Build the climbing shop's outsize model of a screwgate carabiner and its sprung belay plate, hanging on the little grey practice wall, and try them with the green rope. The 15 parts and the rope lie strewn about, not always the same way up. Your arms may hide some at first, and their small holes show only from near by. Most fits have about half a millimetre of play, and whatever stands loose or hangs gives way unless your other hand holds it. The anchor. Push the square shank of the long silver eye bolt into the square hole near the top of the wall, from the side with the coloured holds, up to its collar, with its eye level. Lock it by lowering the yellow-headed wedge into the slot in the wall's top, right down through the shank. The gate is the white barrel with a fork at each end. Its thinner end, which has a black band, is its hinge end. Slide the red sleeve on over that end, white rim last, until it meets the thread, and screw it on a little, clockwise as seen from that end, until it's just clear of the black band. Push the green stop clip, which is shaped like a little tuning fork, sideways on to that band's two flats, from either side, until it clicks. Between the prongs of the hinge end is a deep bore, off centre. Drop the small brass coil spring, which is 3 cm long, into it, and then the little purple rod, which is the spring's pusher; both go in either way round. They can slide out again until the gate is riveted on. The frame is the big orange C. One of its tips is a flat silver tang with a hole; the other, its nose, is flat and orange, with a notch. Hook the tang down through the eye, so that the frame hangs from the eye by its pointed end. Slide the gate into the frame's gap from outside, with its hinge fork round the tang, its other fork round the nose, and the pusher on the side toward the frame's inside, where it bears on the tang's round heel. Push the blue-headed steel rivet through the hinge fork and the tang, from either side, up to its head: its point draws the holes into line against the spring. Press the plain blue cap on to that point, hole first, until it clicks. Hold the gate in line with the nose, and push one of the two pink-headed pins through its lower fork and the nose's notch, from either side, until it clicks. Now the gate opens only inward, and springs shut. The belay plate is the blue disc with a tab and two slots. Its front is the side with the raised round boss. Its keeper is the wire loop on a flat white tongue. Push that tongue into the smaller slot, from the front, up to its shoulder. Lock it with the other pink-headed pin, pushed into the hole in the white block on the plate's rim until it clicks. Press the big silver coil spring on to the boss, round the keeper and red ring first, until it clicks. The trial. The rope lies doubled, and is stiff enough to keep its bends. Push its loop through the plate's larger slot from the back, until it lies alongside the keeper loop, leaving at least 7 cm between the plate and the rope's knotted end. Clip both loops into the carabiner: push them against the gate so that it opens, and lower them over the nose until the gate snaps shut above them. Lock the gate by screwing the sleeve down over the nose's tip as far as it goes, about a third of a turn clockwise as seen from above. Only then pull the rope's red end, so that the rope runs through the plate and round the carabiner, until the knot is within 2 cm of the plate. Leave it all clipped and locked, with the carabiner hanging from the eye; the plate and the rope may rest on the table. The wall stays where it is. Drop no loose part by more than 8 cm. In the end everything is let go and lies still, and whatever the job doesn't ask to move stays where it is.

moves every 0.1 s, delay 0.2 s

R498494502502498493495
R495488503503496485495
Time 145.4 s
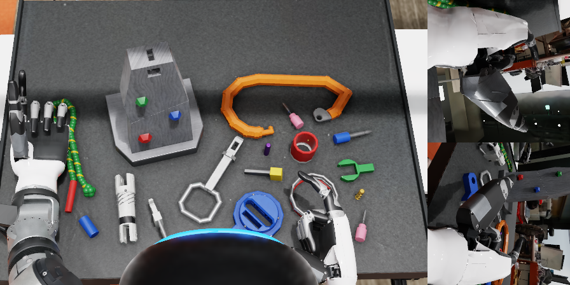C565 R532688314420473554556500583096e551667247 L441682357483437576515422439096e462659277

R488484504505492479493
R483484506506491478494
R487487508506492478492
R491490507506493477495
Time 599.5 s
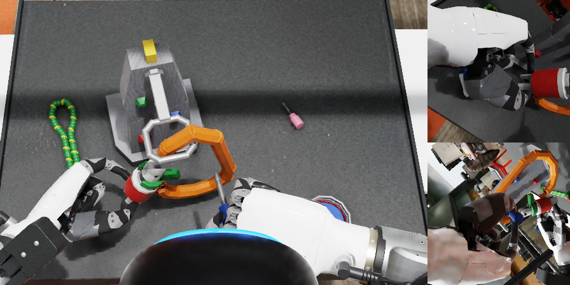C565 R512660302452570554412457478014e587615260 L482686317592534520522497402029e433646246

R500501498
hold
hold
hold
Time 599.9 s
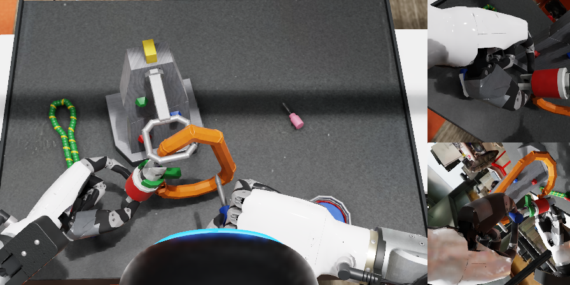C565 R513661301452570553412457479014e587615260 L482685317592534520522497403029e432646247

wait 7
L500499500
L500498500
L501498500
L501498500
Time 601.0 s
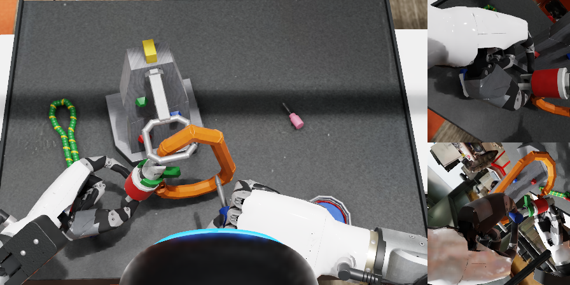C565 R513661301452570553412456479014e587615260 L482685317592534520522497403029e432646247

hold
L501499500
L501498500
L501498500
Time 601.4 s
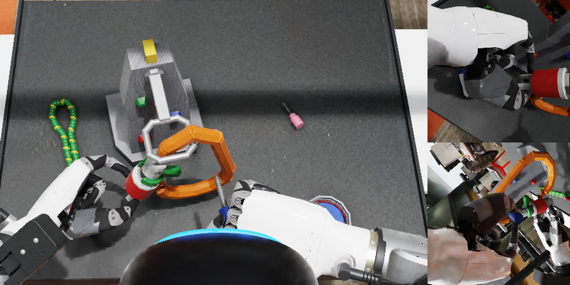C565 R513661301452570553412456479014e587615260 L482684317592534520522497403029e432645247

L501498500
hold
L501499500
L501498500
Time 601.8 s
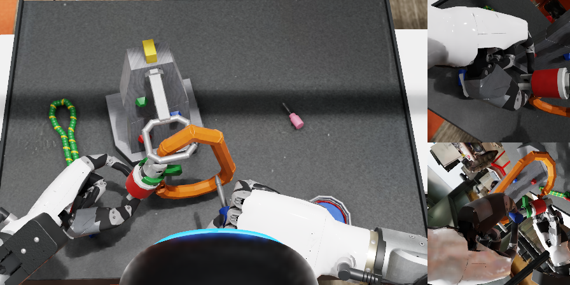C565 R513661301452570553412456479014e587615260 L483684317592533520522497403029e432645247

L501497500
L501496501
L501496500
L502497500
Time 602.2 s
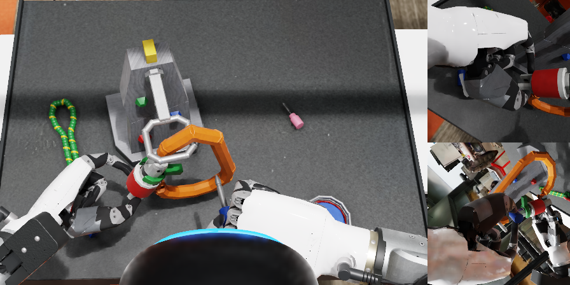C565 R513661301452570553412456479014e587615260 L483683318592534520522497403029e432645247

L502496500
L502496500
L502496501
L501497500
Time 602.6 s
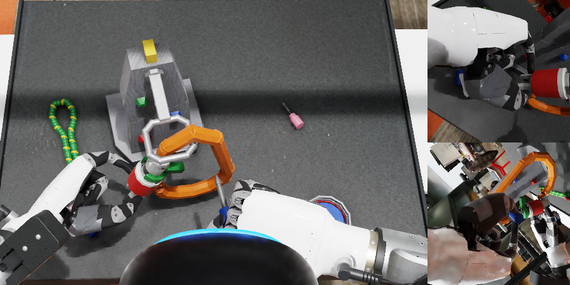C565 R513661301452570553412456479014e587615260 L483681318592534520522497403029e431644247

hold
hold
hold
hold
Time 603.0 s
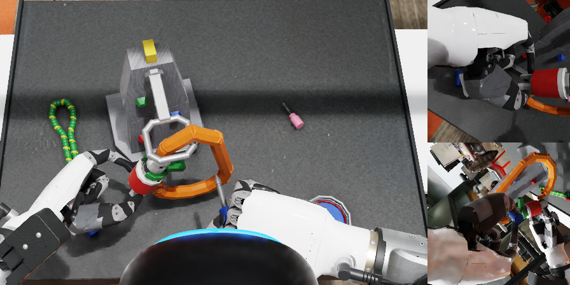C565 R513661301452570553412456479014e587616261 L484681318592534520522497403029e431644247

hold
R487502501500501500492
R477504502500502500492
R476503502
R481500503502502500492
R483499503
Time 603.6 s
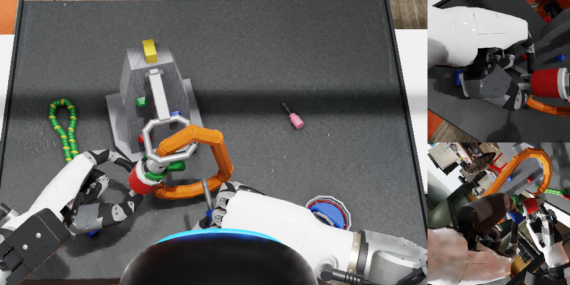C565 R507663301452571552413455481014e587621263 L484681318592533520522497403029e431643247

R483498502
R486498502
R489498501
R489498501
